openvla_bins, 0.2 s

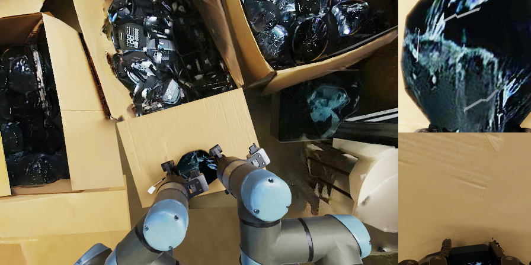R 59 90 671, -17 -5 98, 53 84 14, 39. L -66 136 696, -2 -9 100, 38 92 9, 59. Camera 944, 1 10 -99

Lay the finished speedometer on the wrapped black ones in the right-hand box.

137 119 109 128 128 130 114 137 118 109 128 128 130 171
